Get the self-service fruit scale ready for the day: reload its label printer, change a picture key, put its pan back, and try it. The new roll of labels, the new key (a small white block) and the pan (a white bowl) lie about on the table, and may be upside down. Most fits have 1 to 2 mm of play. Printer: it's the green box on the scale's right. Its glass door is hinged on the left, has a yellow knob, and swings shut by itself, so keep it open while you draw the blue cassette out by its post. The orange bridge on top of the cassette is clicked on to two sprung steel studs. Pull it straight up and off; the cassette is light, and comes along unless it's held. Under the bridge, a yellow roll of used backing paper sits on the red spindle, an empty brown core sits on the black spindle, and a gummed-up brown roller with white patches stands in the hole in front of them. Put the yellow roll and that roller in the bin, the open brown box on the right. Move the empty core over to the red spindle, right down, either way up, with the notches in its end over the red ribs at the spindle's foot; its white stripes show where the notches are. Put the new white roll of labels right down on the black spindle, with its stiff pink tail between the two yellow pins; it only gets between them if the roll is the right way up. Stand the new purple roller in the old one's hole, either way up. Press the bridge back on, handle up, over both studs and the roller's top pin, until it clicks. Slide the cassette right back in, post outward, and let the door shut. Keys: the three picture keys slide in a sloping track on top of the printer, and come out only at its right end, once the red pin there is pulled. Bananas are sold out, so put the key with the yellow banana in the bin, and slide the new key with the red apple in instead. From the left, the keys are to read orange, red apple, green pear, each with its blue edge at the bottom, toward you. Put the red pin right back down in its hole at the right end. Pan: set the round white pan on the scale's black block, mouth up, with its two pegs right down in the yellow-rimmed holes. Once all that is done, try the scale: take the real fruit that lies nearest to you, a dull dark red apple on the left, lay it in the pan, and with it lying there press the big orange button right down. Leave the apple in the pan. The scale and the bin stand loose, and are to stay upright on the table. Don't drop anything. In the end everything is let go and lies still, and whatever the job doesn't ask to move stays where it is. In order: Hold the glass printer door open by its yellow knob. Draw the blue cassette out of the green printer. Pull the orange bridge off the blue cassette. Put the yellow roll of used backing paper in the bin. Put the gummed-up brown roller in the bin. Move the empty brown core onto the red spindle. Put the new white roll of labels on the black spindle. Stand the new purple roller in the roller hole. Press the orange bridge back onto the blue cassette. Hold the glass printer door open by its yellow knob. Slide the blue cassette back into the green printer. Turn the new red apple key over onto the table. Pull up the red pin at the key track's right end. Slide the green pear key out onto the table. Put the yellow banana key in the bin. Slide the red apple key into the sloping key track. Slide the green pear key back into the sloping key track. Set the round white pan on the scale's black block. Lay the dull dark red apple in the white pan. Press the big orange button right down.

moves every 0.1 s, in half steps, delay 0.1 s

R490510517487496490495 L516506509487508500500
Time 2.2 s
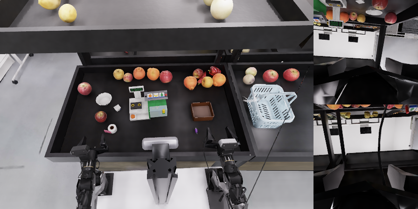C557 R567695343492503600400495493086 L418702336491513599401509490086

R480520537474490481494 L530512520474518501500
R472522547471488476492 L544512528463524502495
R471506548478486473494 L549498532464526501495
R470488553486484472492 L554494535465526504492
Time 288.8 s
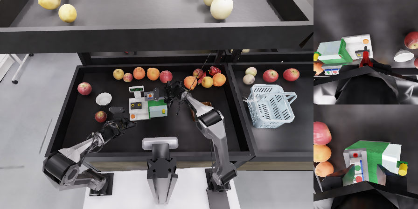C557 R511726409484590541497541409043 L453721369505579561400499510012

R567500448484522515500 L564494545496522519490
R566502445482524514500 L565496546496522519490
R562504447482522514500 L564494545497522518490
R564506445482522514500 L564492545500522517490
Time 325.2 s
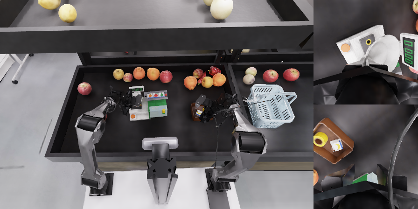C557 R558721374473594519441499420043 L455737403517592536522461590004

L497520508
L495518506
L494516505
L494516505
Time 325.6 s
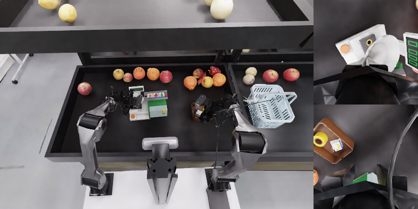C557 R558721374473594519441499420043 L456740404517592534524462590004

L494512505
L495514504
L493514502
L494514501
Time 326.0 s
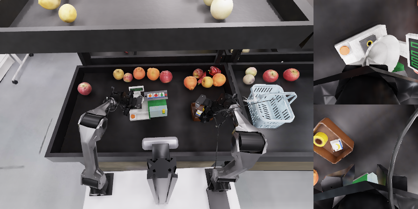C557 R558721374473594519441499420043 L456743405517592535523462589004

L494508498
L492506497
L494504495
L494504495
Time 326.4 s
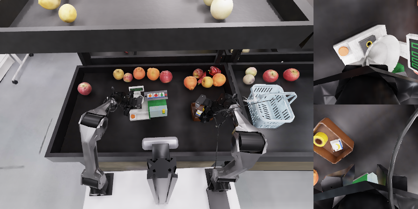C557 R558721374473594519441499420043 L456743405518592535523462589004

L492504494
L492504494
L494504495
L497502498
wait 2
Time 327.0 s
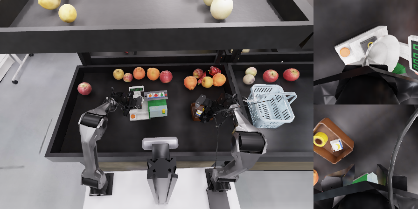C557 R558721374473594519441499420043 L455744404517592534523462590004

L498502499
L498506499
L500508500
L500508503
L501508506
L498510509
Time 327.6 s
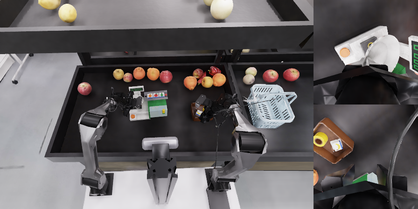C557 R558721374473594519441499420043 L455744405517592535523462590004

L500512507504500501497
L499514504509500502497
L500514500514500501497
L502514497517500500497
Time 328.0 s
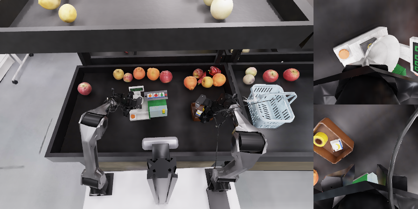C557 R558721374473594519441499420043 L455747405517591538523459588004

L501506498514500501497
L501506498513502502497
L502510497513502502497
L502510497510502503497
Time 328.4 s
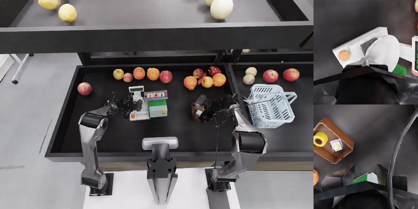C557 R558721374473594519441499420043 L455748404517588545522452585004

L501508498506502502497
L501506498
L501506498
L501506498
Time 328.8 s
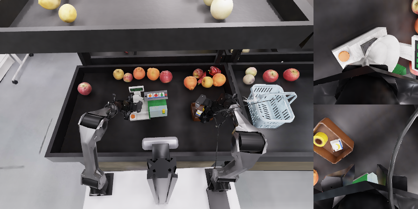C557 R558721374473594519441499420043 L455748404517587547523450584004

L500504500
L500504500
L501504498
L500504500
L500504500
L500504500502500501514
L502504501500500500513
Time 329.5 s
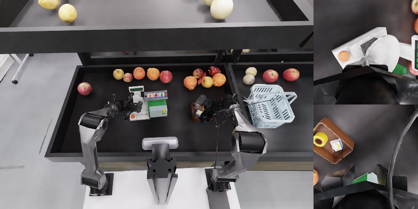C557 R558721374473594519441499420043 L455749404517587547523450584007

L502502501500500500509
hold
hold
hold
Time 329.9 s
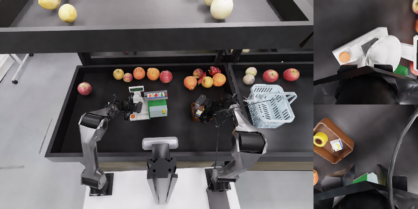C557 R558721374473594519441499420043 L455749404516587547523450584016

L495468484
L488438466
L469444464495490494512
L454468475491480488512
L439494484485470484508
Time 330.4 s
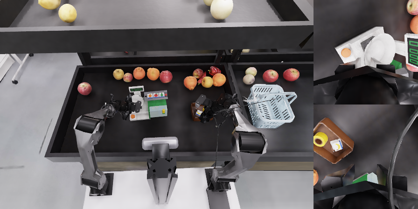C557 R558721374473594519441499420043 L452741401517586547520450584027

L432506487483464480500
L440506487484466481510
L450506487486470482509
L457504488488474483513
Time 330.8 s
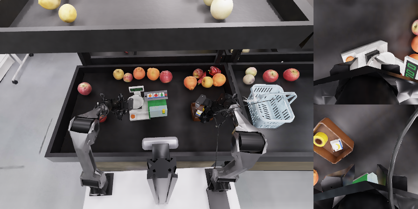C557 R558721374473594519441499420043 L442742400516588544500455589037

L460506487488474483510
L452506487486470479507
L445508486482466477500
L451508486484468478512
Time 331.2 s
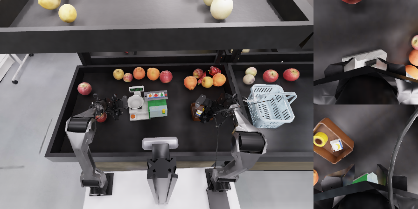C557 R558721374473594519441499420043 L434743399517589542483460590048

L461506488487474480512
L460506490486472479509
L451508488484468475500
L451510488484466475510
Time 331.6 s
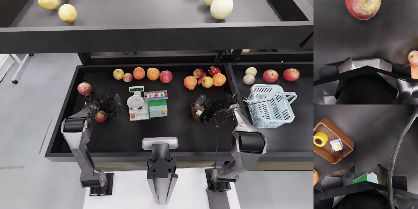C557 R558721374473594519441499420043 L425743399518590540467467588062

L457512488484470478509
L466510489484474478513
L471510488486476479510
L462510487484470475507
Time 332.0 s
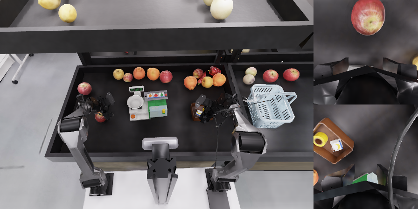C557 R558721374473594519441499420043 L417744398519590539451474583079

L452512487480466473500
L467510488485474476500
L472508487485476476505
L477506488487478478505
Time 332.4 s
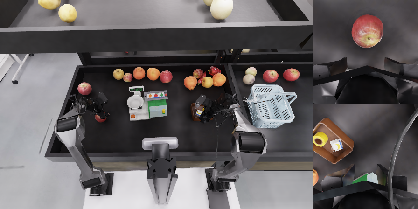C557 R558721374473594519441499420043 L409745398520591537437483576084

L480506487487478478500
L482506487488480479500
L488506486487484480500
L491504488489486482500
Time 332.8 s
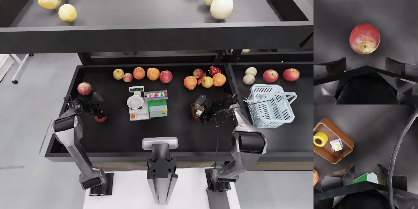C557 R558721374473594519441499420043 L403745398521591536428489569085

L494504488489486482500
L497504488490488483500
L497504488490488483500
L497502488490490483500
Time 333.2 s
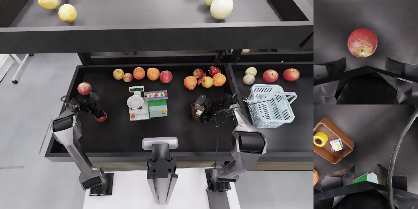C557 R558721374473594519441499420043 L400746397522591535423494564085

L501502488492492484500
L508500489494494485500
L513502490494496488500
L516500489494498488500
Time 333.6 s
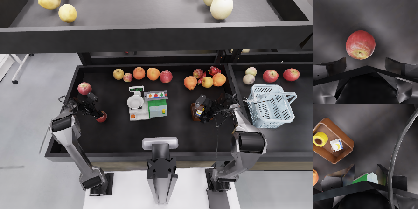C557 R558721374473594519441499420043 L398746397522591535421496562085

L516500489494498488500
L516500489496500489500
L513500492497500490500
L508500496498500493500
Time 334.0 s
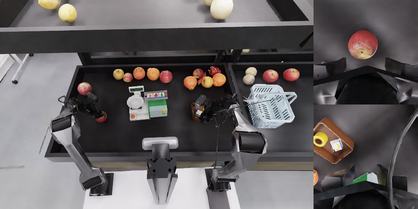C557 R558721374473594519441499420043 L400746396525591534421500561085

L505502496
hold
hold
hold
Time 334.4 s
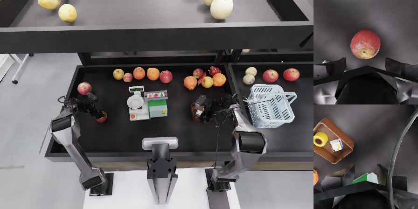C557 R558721374473594519441499420043 L400746396527591533421502561085

hold
L500520500
L500538500
L497534500
L496538499
L496536499
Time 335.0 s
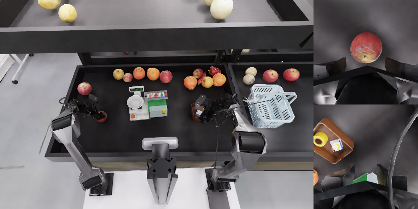C557 R558721374473594519441499420043 L401750396528590532421503561085

L496538499
L497528498
L498522496
L498520496
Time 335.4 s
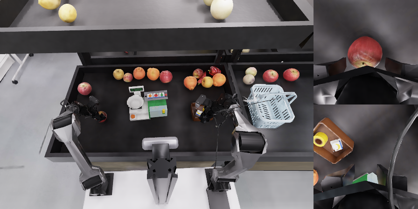C557 R558721374473594519441499420043 L400755396528590533421502561085

L498522496
L498524496
L498524496
L498522496
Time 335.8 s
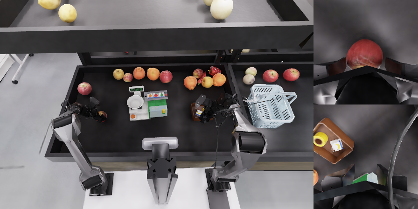C557 R558721374473594519441499420043 L400758396528590533421502561085

L498516496
L498510496
L499506494
L499504494
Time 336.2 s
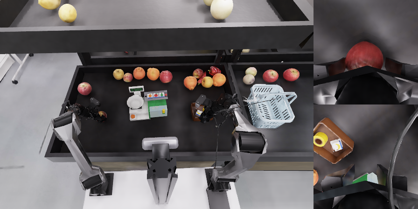C557 R558721374473594519441499420043 L400760396528590533421502561085

L499504494
L499504494499500502460
L498502496499500502460
L500502497499500502460
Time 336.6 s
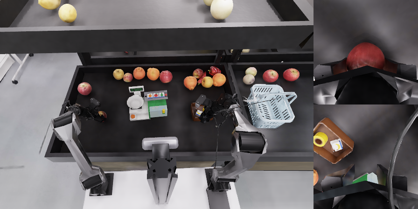C557 R558721374473594519441499420043 L400760396527590533421502561072

L500502497499500502460
L498502499499500502460
L498500499500500500460
hold
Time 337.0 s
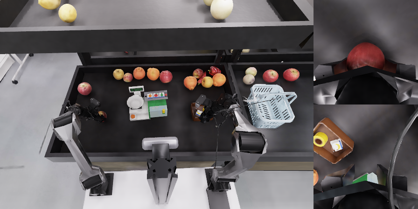C557 R558721374473594519441499420043 L400760396527590533421502561072

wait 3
L501474498
L500446500
L512420504
L527402510
L559398524
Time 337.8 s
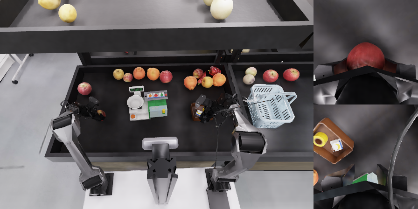C557 R558721374473594519441499420043 L400752395526591532420502560072

L584400535
L601408538
L607412540
L598426539
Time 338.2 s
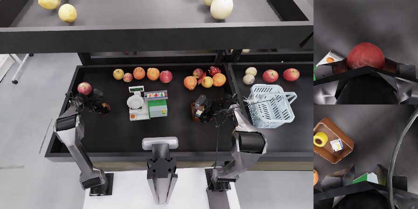C557 R558721374473594519441499420043 L415738400527591531421502561072

L590438537
L579448534
L580454537507498498490
L581460538507498498490
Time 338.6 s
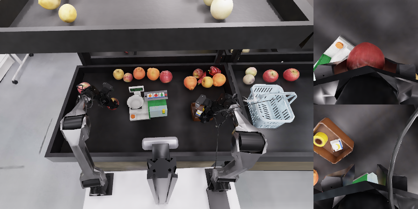C557 R558721374473594519441499420043 L428732404527591530421503561072

L583466540507500498490
L584476541
L584486541
L578490539
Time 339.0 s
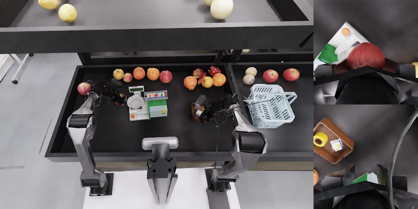C557 R558721374473594519441499420043 L442729409528591530422503562072

L557488530
L547490528506498499490
L541492528506498499490
L540492530508498499490
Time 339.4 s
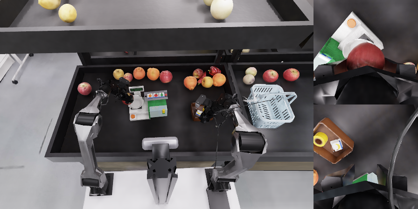C557 R558721374473594519441499420043 L450731412527592529421504562072

L538490526508498499490
L531486526508498499490
L527484528510498500490
L522482527511498498490
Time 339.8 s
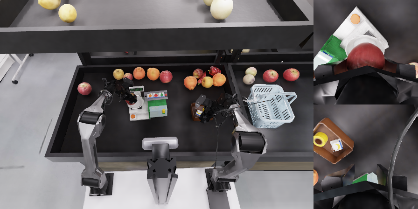C557 R558721374473594519441499420043 L455733413527592528421504561072

L524482525511500498490
L522482527511500498490
L521480528511498498490
L518478526511498498490
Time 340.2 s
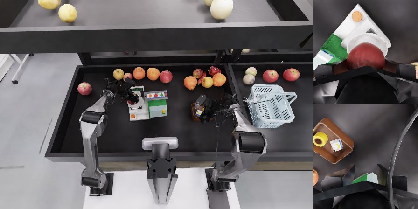C557 R558721374473594519441499420043 L457734413527592528421505561072

L512476524511498498490
L509474522513500500490
L507474520513500500490
L507474520513500500490
L507474520511500498490
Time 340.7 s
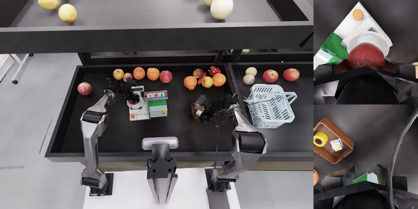C557 R558721374473594519441499420043 L458734414527592528421504561072

L506476519510500500490
L504480515508500499490
L501488508
L502492504
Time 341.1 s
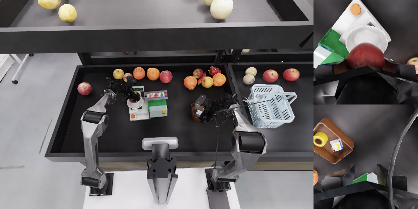C557 R558721374473594519441499420043 L458732416527591532421502561072

L502494501
L500496500
hold
hold
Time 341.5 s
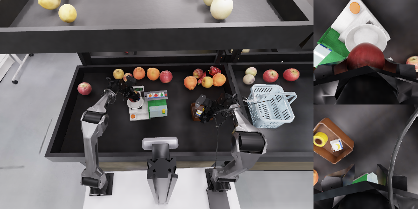C557 R558721374473594519441499420043 L458732416527591533421502561072

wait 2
L500518500
L500534500
L501538498
L501542498
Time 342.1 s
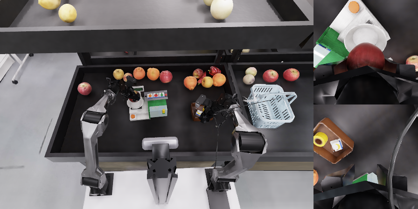C557 R558721374473594519441499420043 L458733417527590534421501561072

L501544498
L500542497
L501538496
L501530496
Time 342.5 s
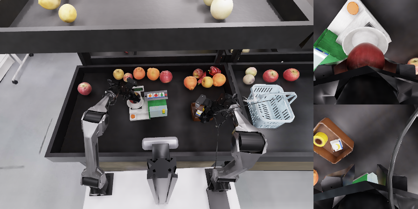C557 R558721374473594519441499420043 L459737417528590534421501561072

L501530496
L501530496
L501534496
L499532494
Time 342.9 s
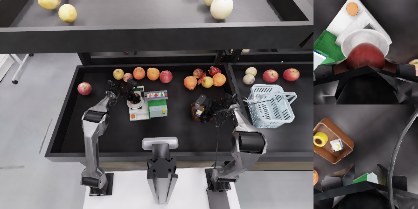C557 R558721374473594519441499420043 L459739417528590534421501561072

L499526494
L499520494
L501518496
L499518494
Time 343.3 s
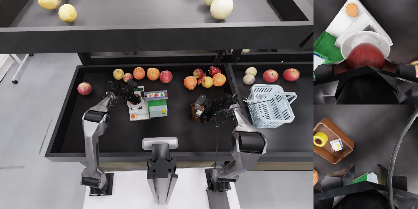C557 R558721374473594519441499420043 L459741417528590534421501561072

L499514494
L500508497
L498504499
L498504499
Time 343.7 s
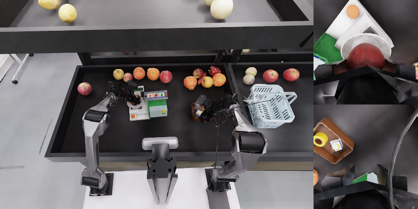C557 R558721374473594519441499420043 L459742416528590533421502561072

L500504500
L498504499
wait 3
L501502498499500502515
L500502500499500502515
L500502500499500502512
L500496500
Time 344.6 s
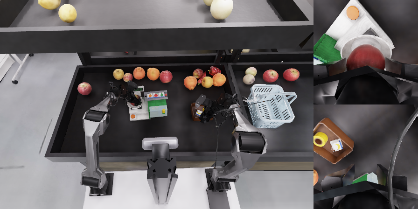C557 R558721374473594519441499420043 L459744416528591532421502561085

L502490501
L502490501
L502458501
L500428500
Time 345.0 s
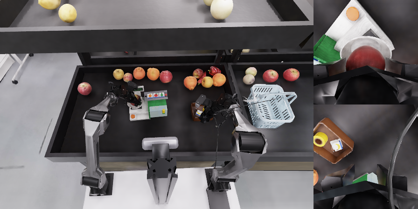C557 R558721374473594519441499420043 L458743416527591532421502561085

L499410494504498501500
L498408489506494502500
L497442480508488503489
L495474476509486504489
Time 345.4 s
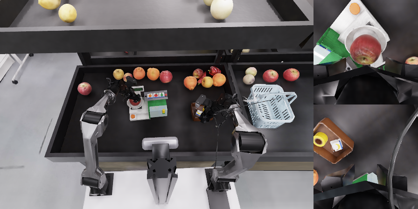C557 R558721374473594519441499420043 L458729415525590535419500559081

L493500472510484503484
L491510476513484502489
L491512478516484502484
L492510481516486502489
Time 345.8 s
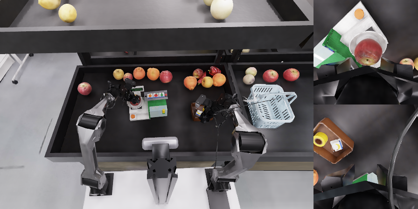C557 R558721374473594519441499420043 L457730410521589540415497552062

L493510482517486500484
L492512481517488500488
L490516480518488499484
L491520478520488497489
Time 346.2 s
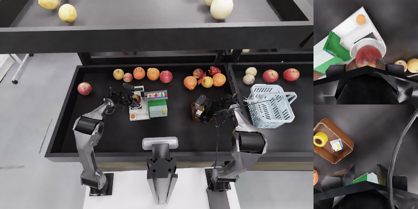C557 R558721374473594519441499420043 L455732404517586548410493544038

L492526474520488493485
L492530471522488491490
L492532474520490490484
L494532475517492490488
